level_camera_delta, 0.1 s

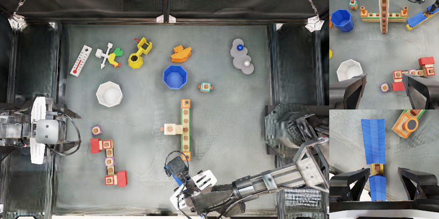R 97 792 -181, 1 100 0, 83 -1 56, 55. L -228 597 5, 58 82 0, 0 0 -100, 55. Camera 864, 1 100 10, 100 -1 0

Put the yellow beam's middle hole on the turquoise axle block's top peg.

R488507485500498501501 L501497499500500500501
